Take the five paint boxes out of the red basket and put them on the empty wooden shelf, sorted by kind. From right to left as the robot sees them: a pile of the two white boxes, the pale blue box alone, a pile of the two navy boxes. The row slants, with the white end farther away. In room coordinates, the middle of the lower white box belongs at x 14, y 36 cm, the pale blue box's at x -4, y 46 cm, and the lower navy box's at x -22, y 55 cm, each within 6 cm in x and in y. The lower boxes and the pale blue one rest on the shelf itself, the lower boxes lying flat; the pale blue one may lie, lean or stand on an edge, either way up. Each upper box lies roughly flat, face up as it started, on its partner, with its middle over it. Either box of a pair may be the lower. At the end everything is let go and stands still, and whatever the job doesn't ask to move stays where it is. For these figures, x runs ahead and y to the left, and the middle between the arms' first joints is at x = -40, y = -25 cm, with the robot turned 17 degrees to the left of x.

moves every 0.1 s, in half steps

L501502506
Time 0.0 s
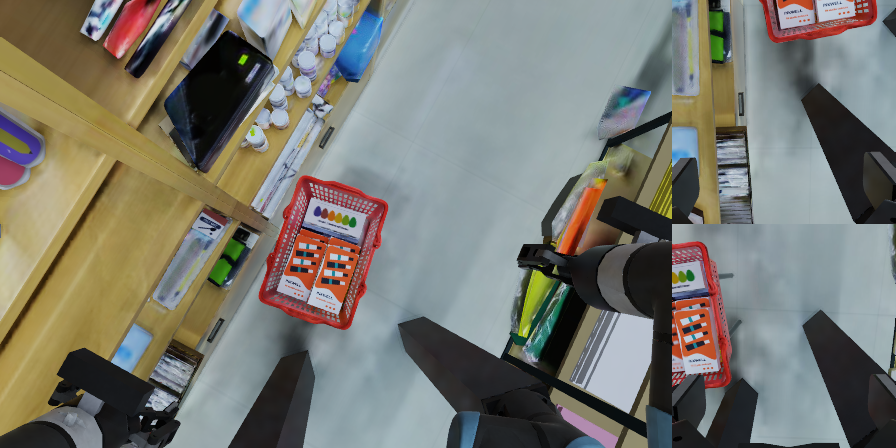C584 R577646247501600500590499456085 L431646205500600501589500454085

L507508524500506500500
L514518552499514503500
L524530581499522503500
L533544606500528504500
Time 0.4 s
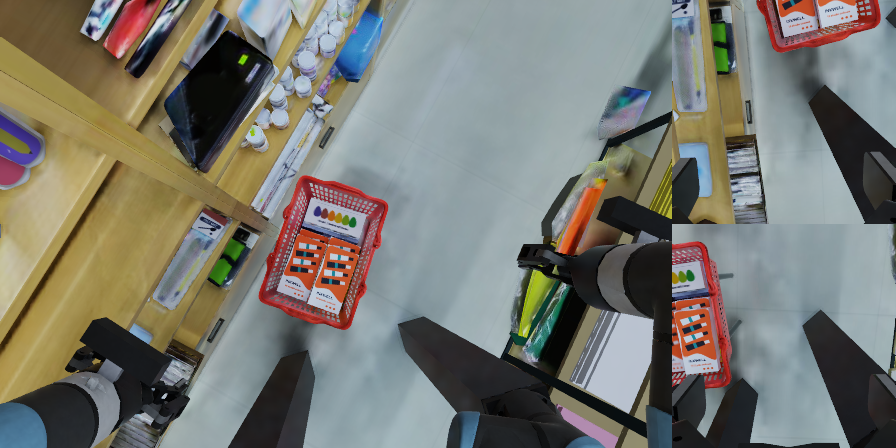C584 R577646247501600500590499456085 L433650216499600501584501446085

L542560626500534504500
L553580640499540505500
L562600651497544506500
L572622657497548506500
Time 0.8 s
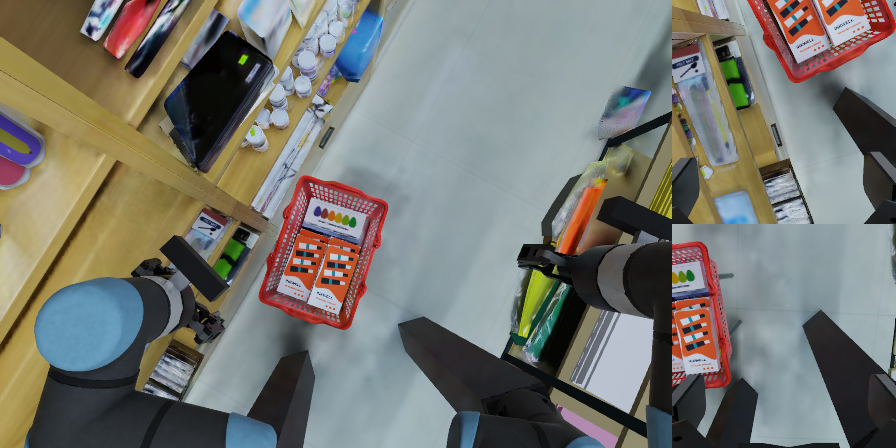C584 R577646247501600500590499456085 L443664241496600501568503427085

L580644655498550508500
L586666646498554508500
L592686636498556508500
L595704621496556509500
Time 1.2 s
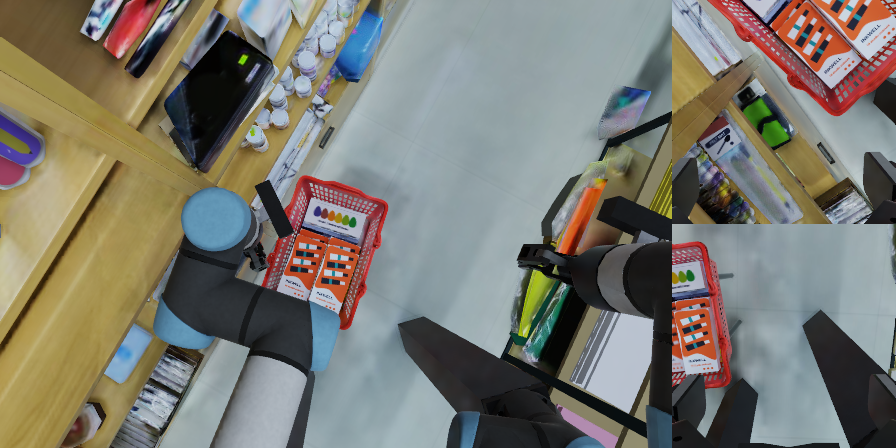C584 R577646247501600500590499456085 L459694268492600502540505408085

L594718603496554509500
L591728582496554509500
L584730558495552507500
L577726537495550507500
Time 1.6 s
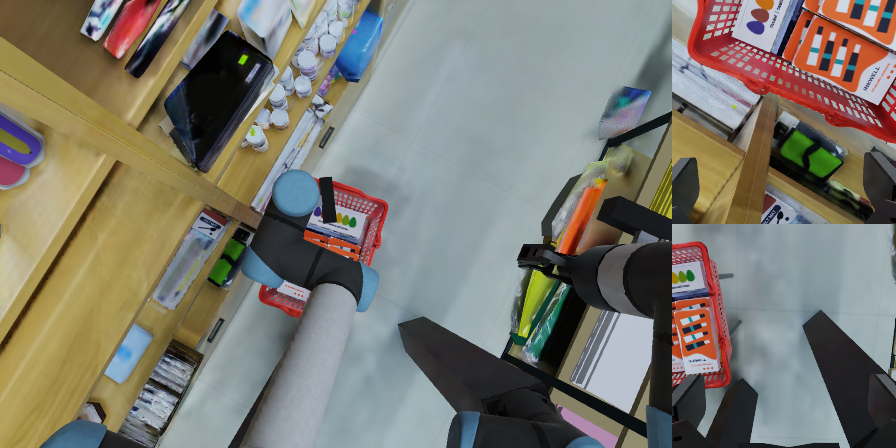C584 R577646247501600500590499456085 L475735283488599503507504400085

L566718518495546507500
L553704504497544506500
L543686491497540506500
L532660484497534506500
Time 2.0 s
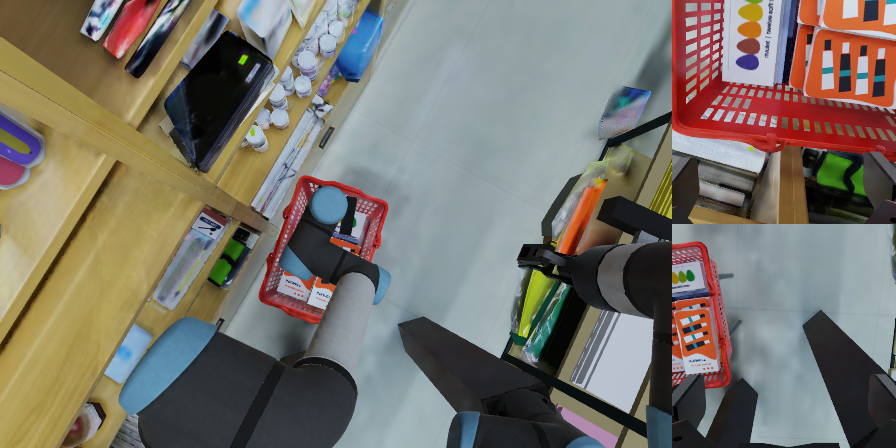C584 R577646247501600500590499456085 L485770284485599505481502402085

L525632479496526505500
L514598480496520505500
L508562486498512504500
L502528492499506503500
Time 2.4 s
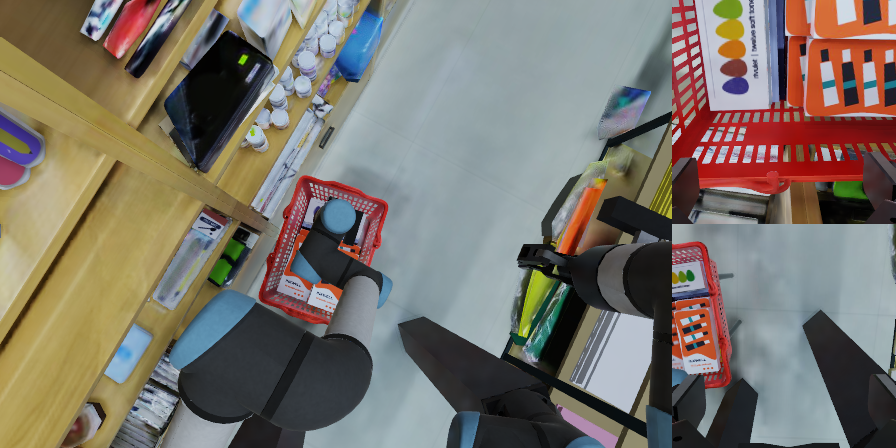C584 R577646247501600500590499456085 L488786282483598506470500405085

L500510496
L500504496
L499504494
L499504494
L498504497
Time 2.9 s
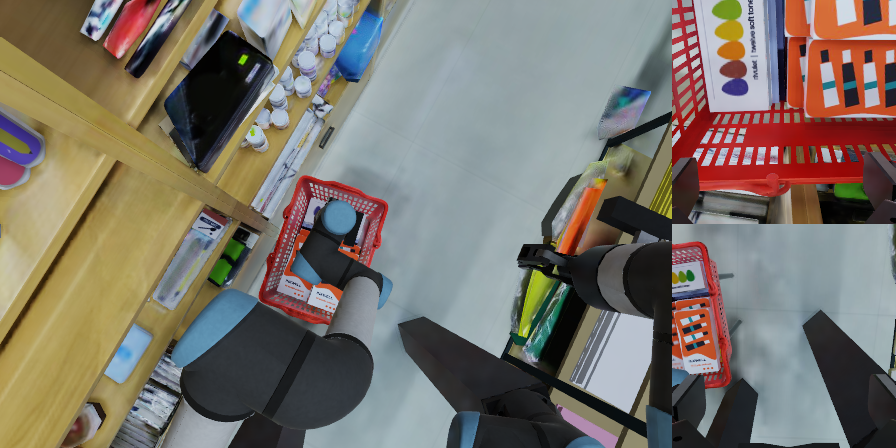C584 R577646247501600500590499456085 L488786281483598506469501405085

L499502498
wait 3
R500502504
R500506516501502502500
R498512533499506503500
R497518555500510504500
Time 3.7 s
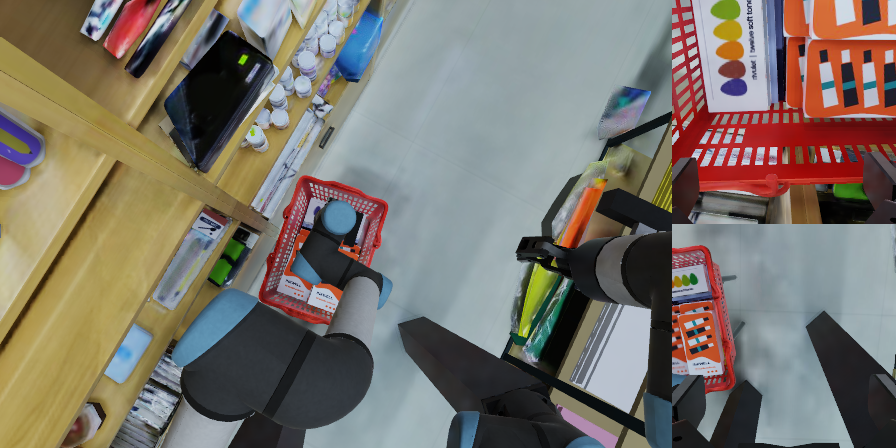C584 R577648251500600500589500454085 L488787281483598506469500405085

R496528574500514507500
R496538590501516509500
R495550604499518510500
R496562618499522510500
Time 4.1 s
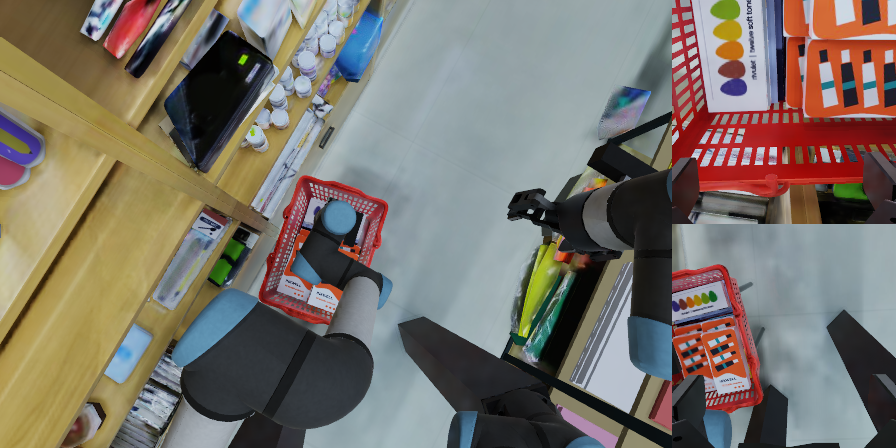C584 R576655267495600500584504446085 L488787281483598506469500405085

R495578628500524512500
R492594634498526513500
R492612638498528513500
R490630639496530514500
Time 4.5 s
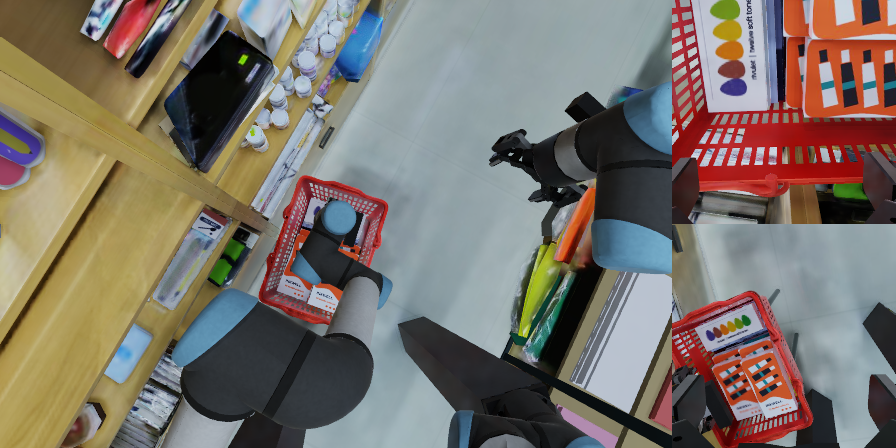C584 R575673292487599501573510432085 L488787281483598506469500405085

R489648638497532515500
R488666632494532517500
R487684623494534517500
R484700608492534518500
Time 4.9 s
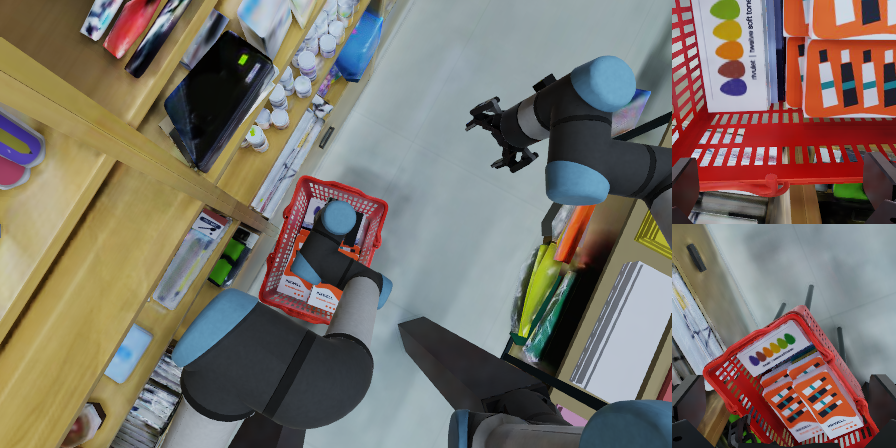C584 R573703315477597501556514419085 L488787281483598506469500405085

R480714594492534518500
R479726576490534519500
R477736557489534518500
R475742533489534518500
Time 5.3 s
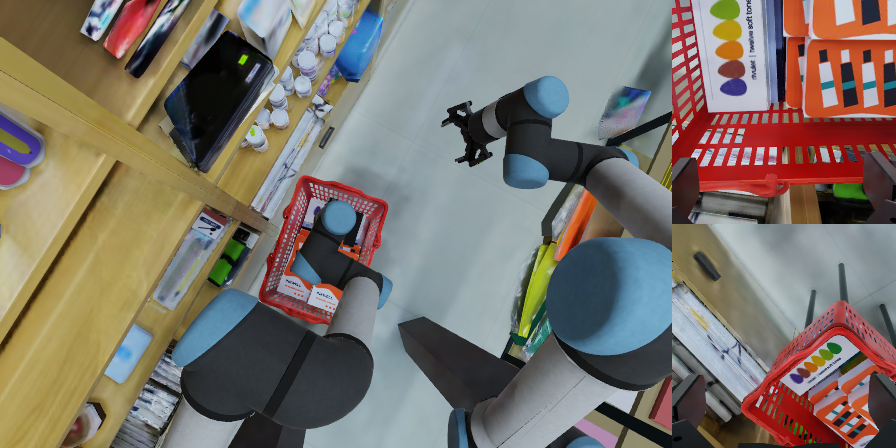C584 R568744328467594502536514408085 L488787281483598506469500405085

R470746512489534518500
R468744488488534519500
R466740469487534517500
R465730447485532518500
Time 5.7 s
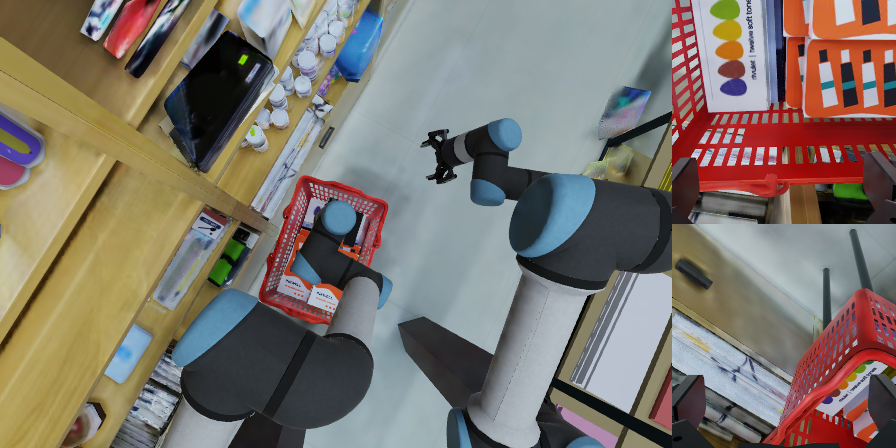C584 R562788326457590503515510402085 L488787281483598506469500405085

R462720430486530515500
R460706415485528518500
R459690404486526515500
R458672395486524515500
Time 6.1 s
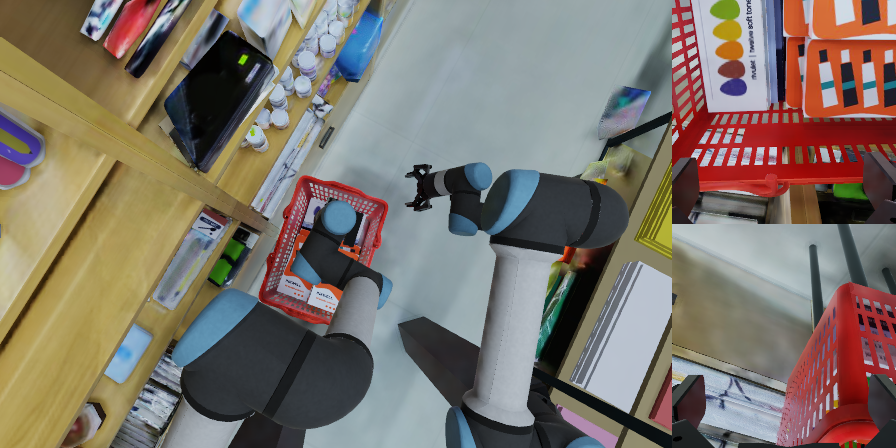C584 R555824311448586503497502400085 L488787281483598506469500405085

R460654389486522512500
R462636390488520511500
R464616394488518511500
R468598401490516510500
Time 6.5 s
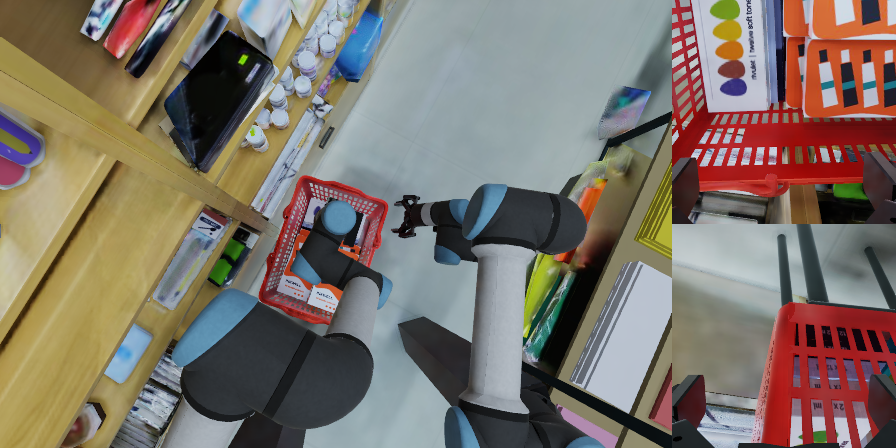C584 R548848292443582504485494401085 L488787281483598506469500405085

R472578412492514509500
R480560429494512506500
R485542446494508506500
R492526466497504502500
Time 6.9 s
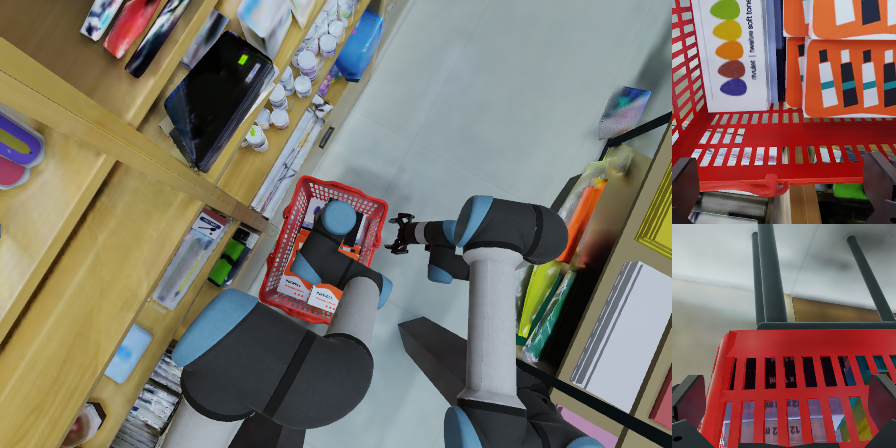C584 R544858280440580504479489403085 L488787281483598506469500405085

R495512484
R499504494
R500502496
R500502496
R500502496
R500502496
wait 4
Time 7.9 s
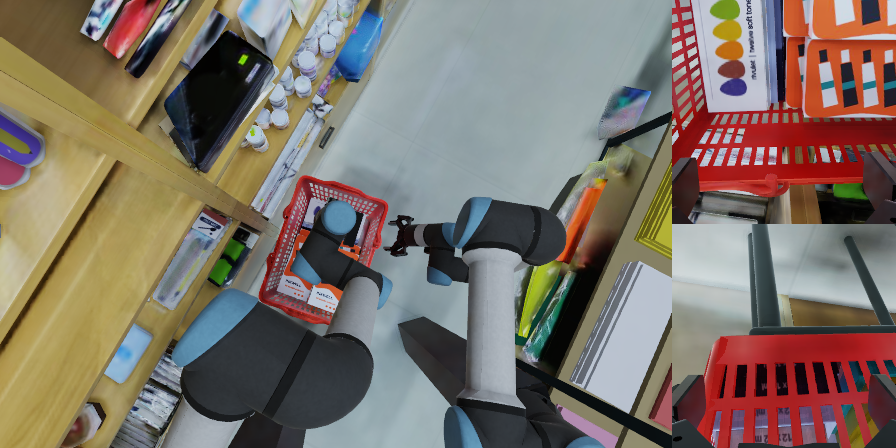C584 R544859278440580504478489403085 L488787281483598506469500405085

R491506501503504501500 L500500500500500500461
R482512506505506501500 L500500500500500500461
R476516507508506502494 L500500500500500500462
R477514508507504500494 L500500500500500500477
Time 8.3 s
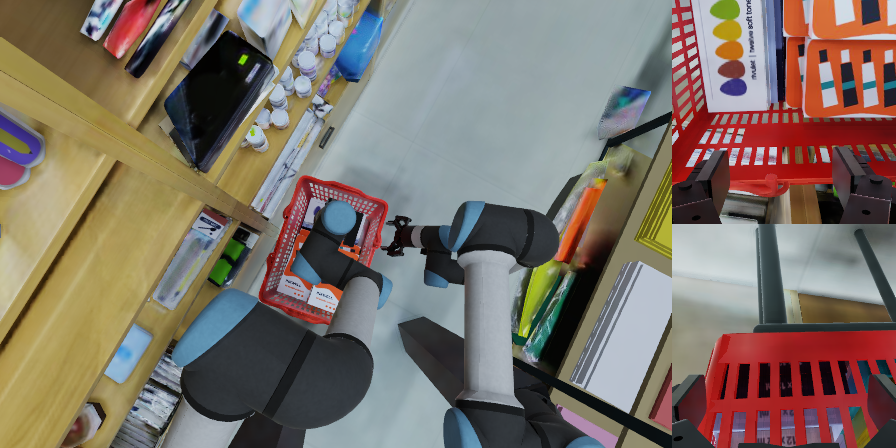C584 R542861279439579509475492403082 L488787281483598506469500405050

R484508505505502501495 L500500500500500500492
R485508506504504500500
R485508506505504501500
R483510507504504500500
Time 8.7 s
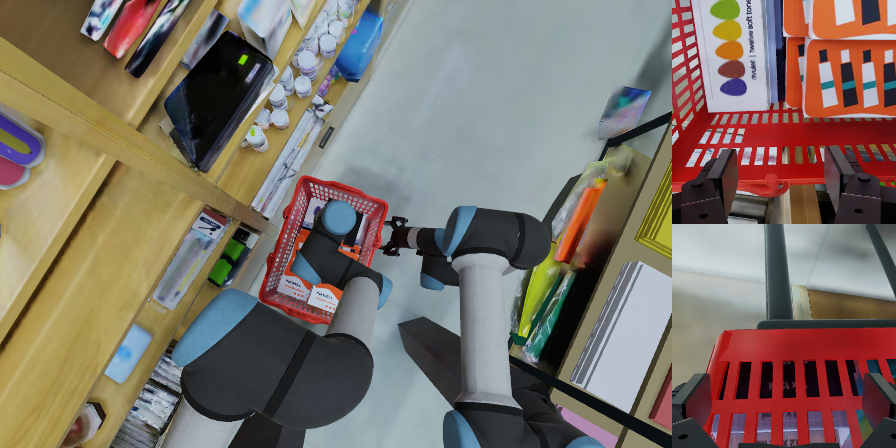C584 R539863280439578513473495404079 L488787281483598506469500405046

R485508506505502501494
R485508506504502500494
R488508507505502501495
R488506507504502500500
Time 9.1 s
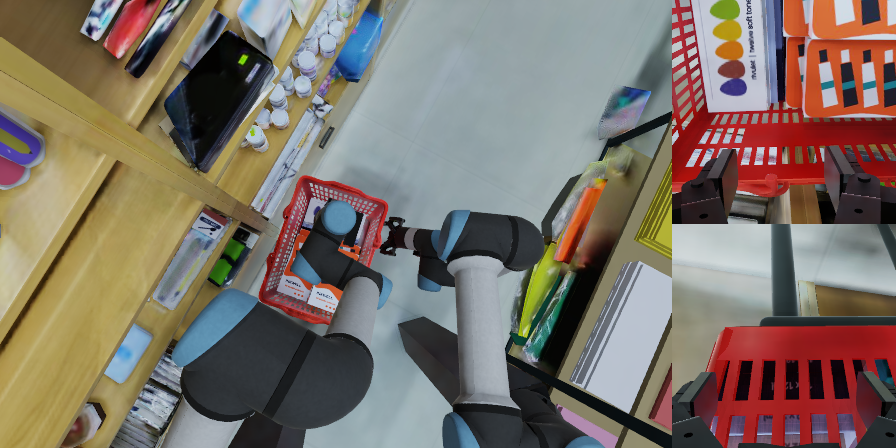C584 R537864281439578515472497404073 L488787281483598506469500405046

R491504505
R490504503
R493504504503502501500
R491504505
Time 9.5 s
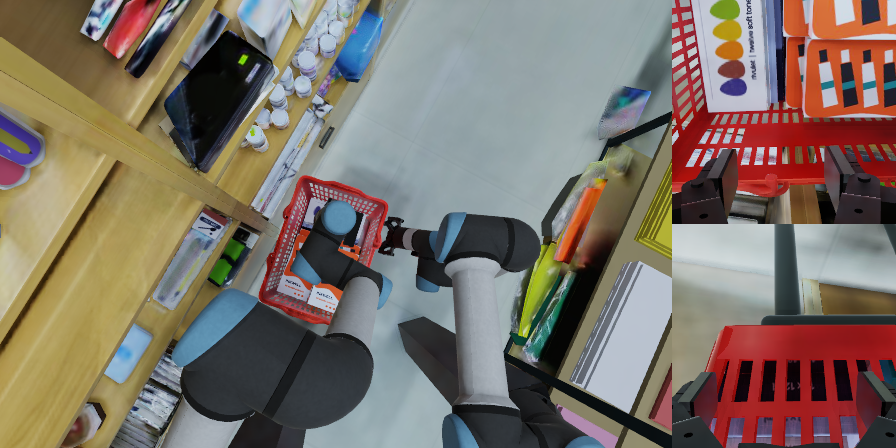C584 R536865281439578517470498404073 L488787281483598506469500405046

R491504505
R491504505503502501500
R493504504
R493502504
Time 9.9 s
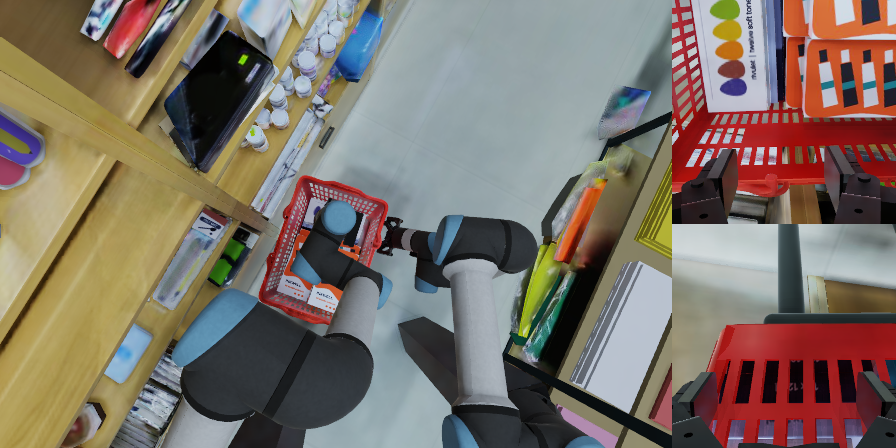C584 R535866281439577519469499405073 L488787281483598506469500405046

R492502502
R492502502
R493502504
R495500503
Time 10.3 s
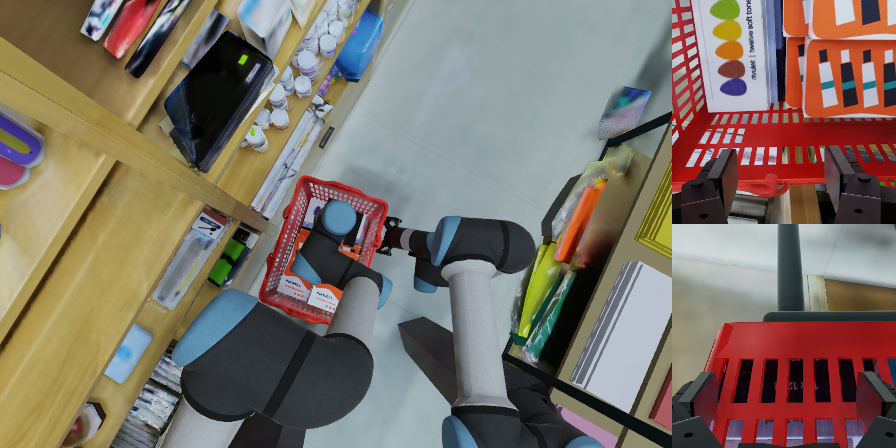C584 R534866282439577519469499405073 L488787281483598506469500405046

R495500503
R494502501
R492502502
R492502502
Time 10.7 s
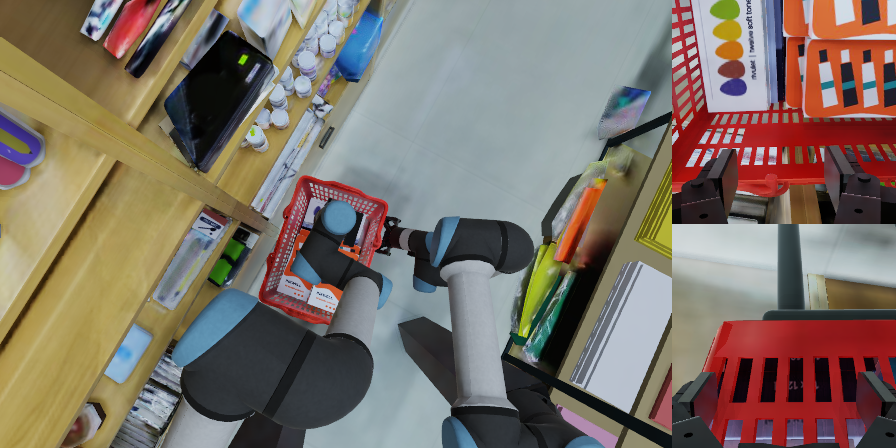C584 R533867282439577519469499405073 L488787281483598506469500405046

R493500504
R495502503
R495500503
R497500502
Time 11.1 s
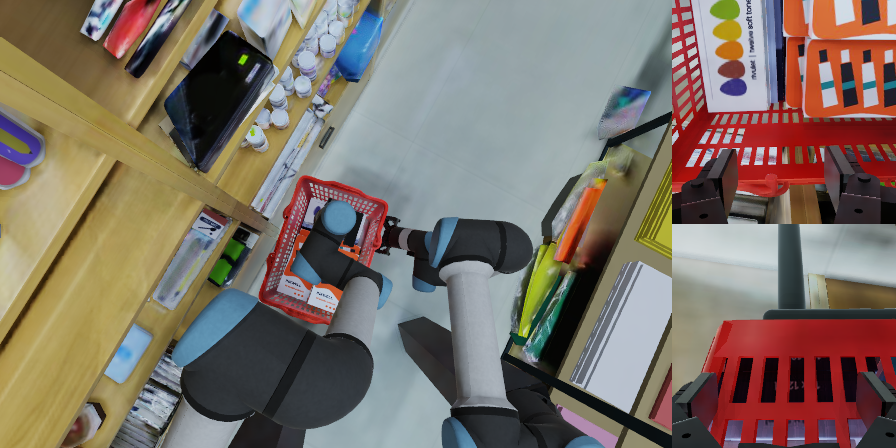C584 R533867282439577519469499405073 L488787281483598506469500405046

R497498502
R497498502
R497498502
R497498502
R497498502
R497498502
R497498502
R497498502
R497498502
R497498502
R497498502
R495498503
R492498502
R492498502
R493498504
R495498503
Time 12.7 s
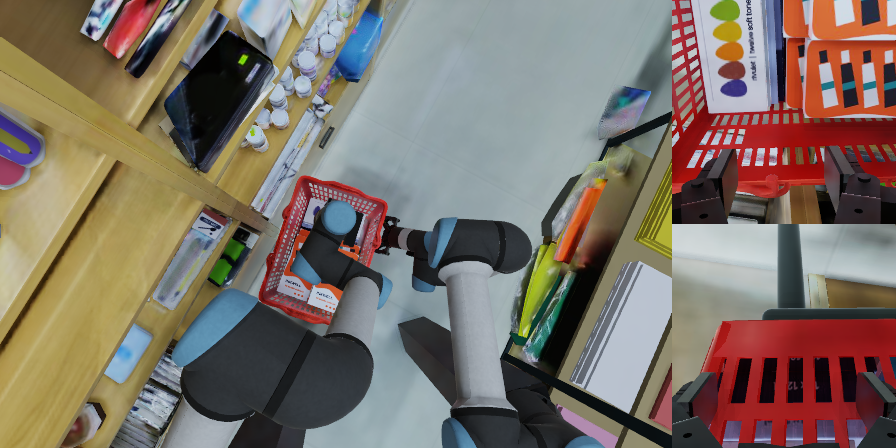C584 R532867282439577519469499405073 L488787281483598506469500405046

R495498503
R495498503
R495498503
R495498503
R497498502
R497498502
R497498502
R497498502
R497498502
R497498502
R497498502
R497498502 L498512508
R497498502 L495544531
R497498502 L487590558
R497498502 L473636578
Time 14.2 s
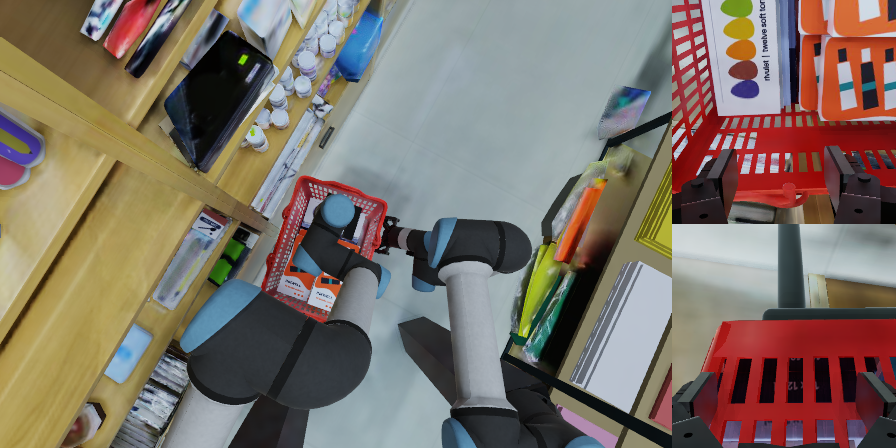C584 R532867282439577519469499405073 L487796288483598506469501405046

R497498502 L459668581499498503500
R497498502 L446686575
R497498502 L437686559500498504500
R497498502 L435672540
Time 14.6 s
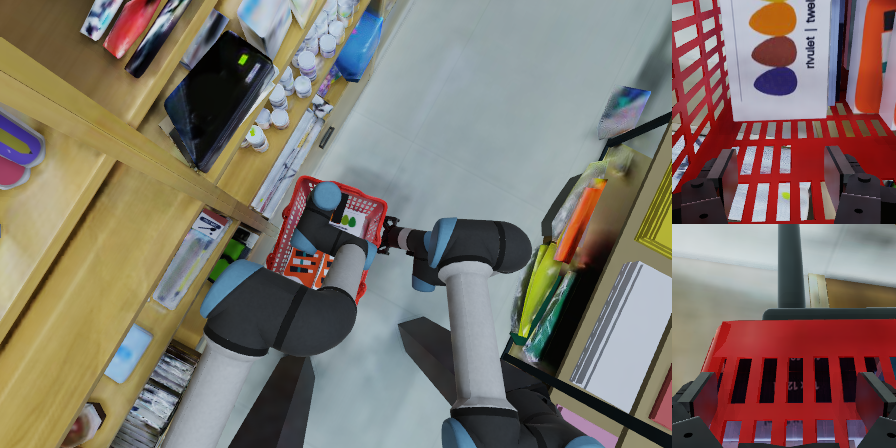C584 R532867282439577519469499405073 L478828301482598506470500405046

R497498502 L441638522
R497498502 L459592510
R497498502 L479544500
R497498502 L491516496
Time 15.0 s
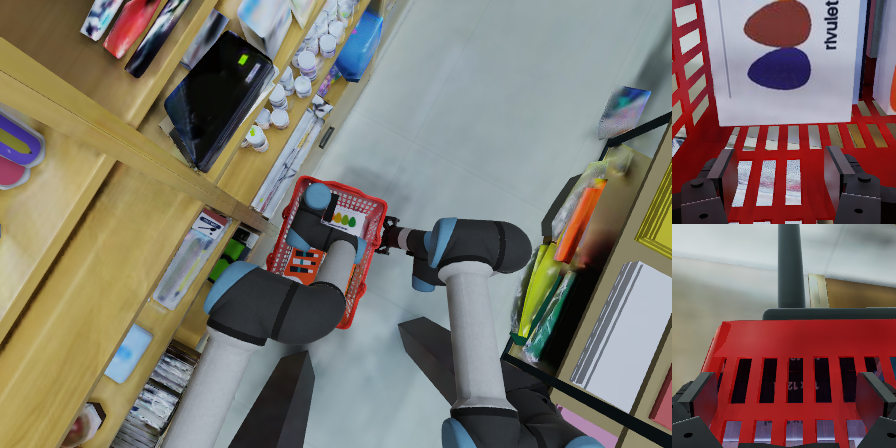C584 R532867282439577519469499405073 L472842303481598506470500405046

R497498502 L495506496
R497498502 L495506496
R497498502 L495506496
R497498502 L495506496
R497498502 L496504498
R497498502
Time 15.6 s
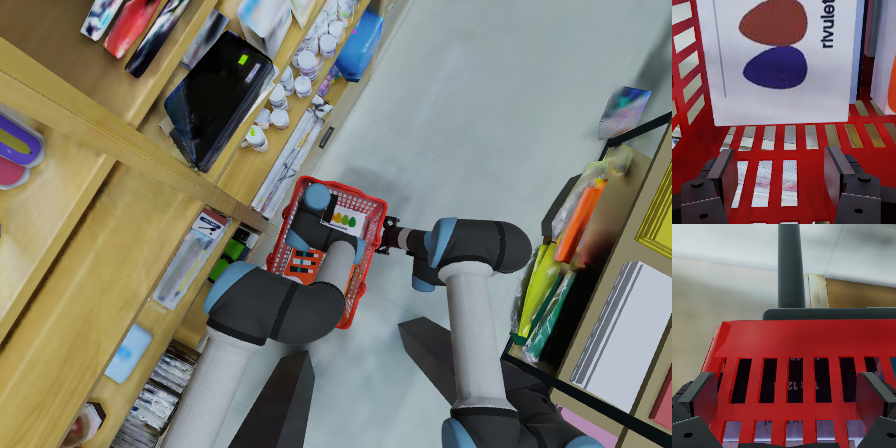C584 R532867282439577519469499405073 L471843303481598506470500405046

R497498502
R497498502
R497498502
R497498502
R497498502
R497498502
R497498502 L501510502
R497498502 L501518502
R497498502 L501524502
R497498502 L500522500
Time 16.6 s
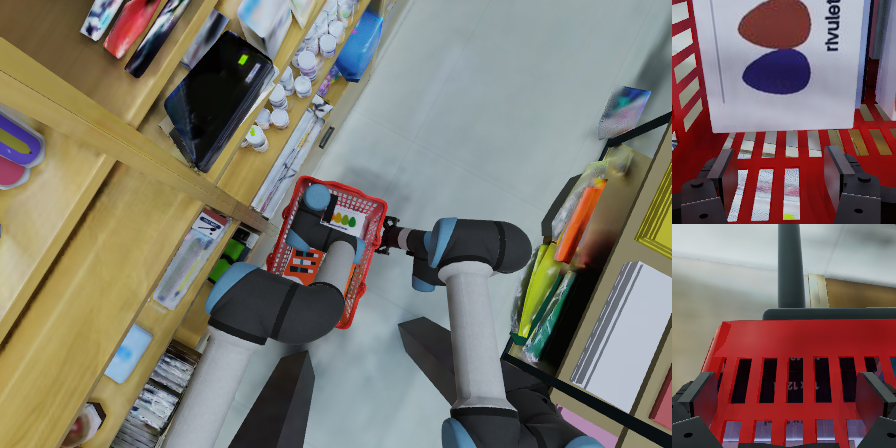C584 R532867282439577519469499405073 L471846303481598506470500405046

R497498502 L499522503
R497498502 L499524503
R497498502 L501524502
R497498502 L502524499
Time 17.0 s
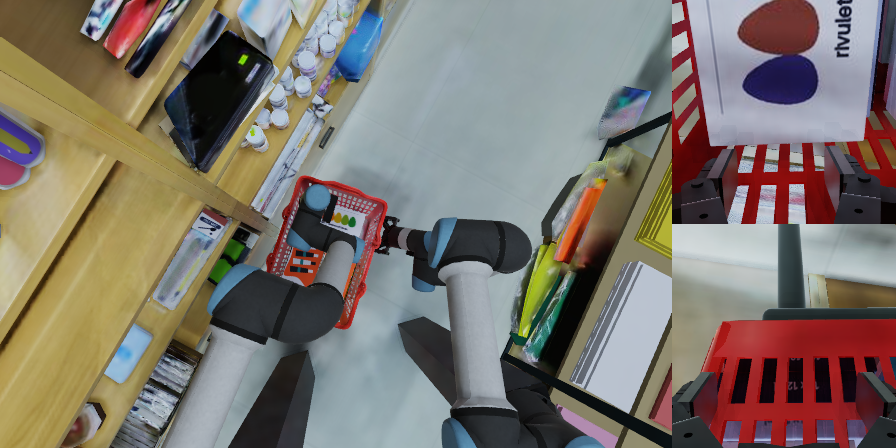C584 R532867282439577519469499405073 L471850304481598506470500405046

R497498502 L502516496
R497498502 L503510494
R497498502 L503504494
R497498502 L503504494499498498500
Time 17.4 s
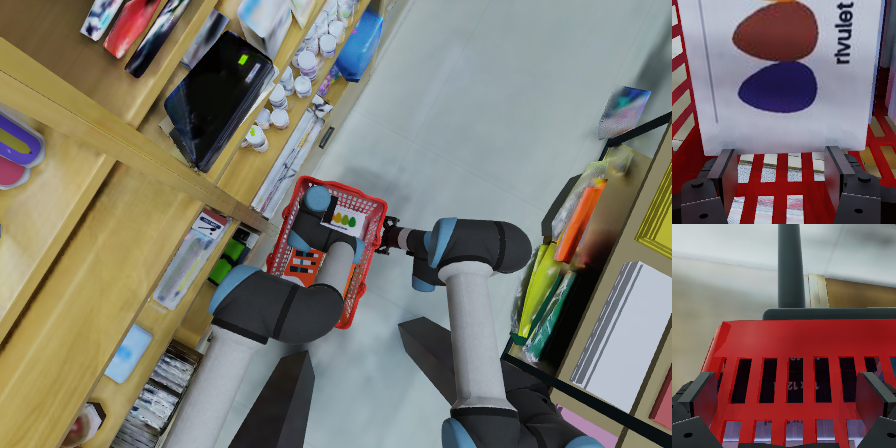C584 R532867282439577519469499405073 L471852303481598506470500405046

R497498502 L502504492
R497498502 L504506491
R497498502 L502506492
R497498502 L504506491
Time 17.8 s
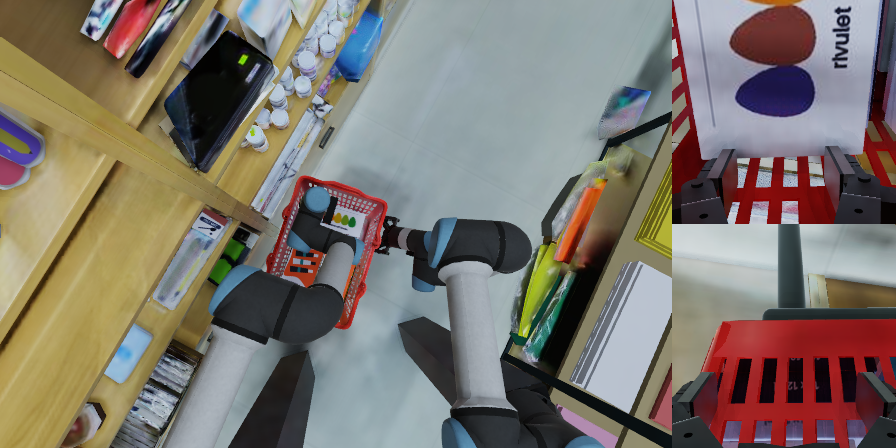C584 R532867282439577519469499405073 L471852302482598506471500404046

R497498502 L508504491499500498500
R497498502 L513504490498500497500
R497498502 L516502491497500495500
R497498502 L518502492499500494500
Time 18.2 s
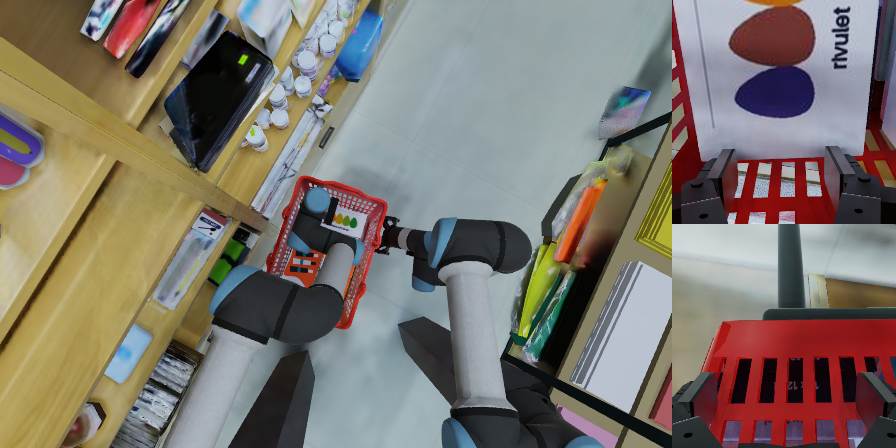C584 R532867282439577519469499405073 L473853301484599505471500404046

R497498502 L518502492499500494500
R497498502 L519500493499500494500
R497498502 L520500491497500495500
R497498502 L521498493497500495500
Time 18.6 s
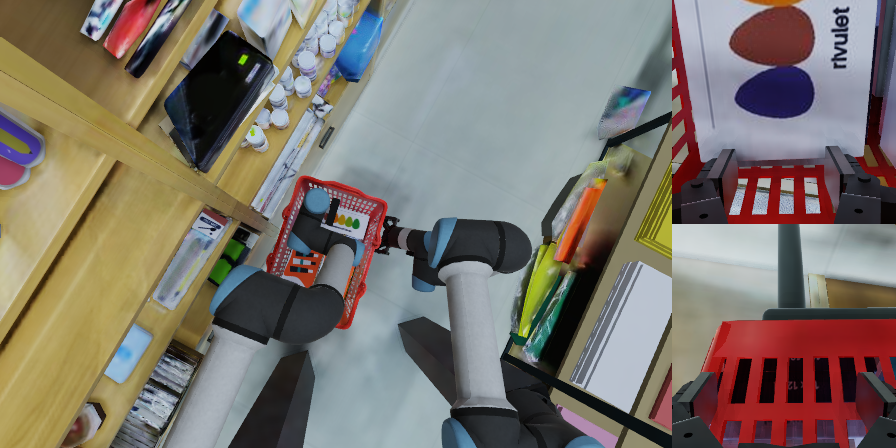C584 R532867282439577519469499405073 L475853300487599504471500404046

R497498502 L521498493497500495500
R497498502 L522498494497500495500
R497498502 L522498494499500494500
R497498502 L522496494499500494500
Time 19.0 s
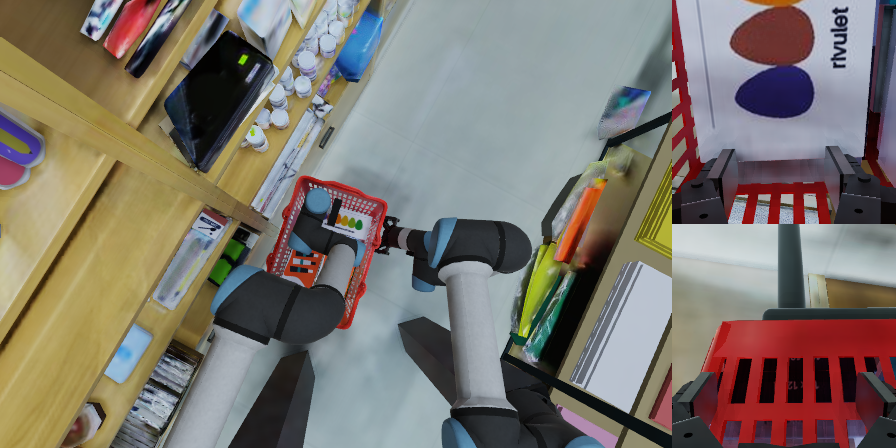C584 R532867282439577519469499405073 L478853300490599503471500404046

R497498502 L522496494499500494500
R497498502 L522496494497502495500
R497498502 L522498494
R497498502 L522498494497500495500
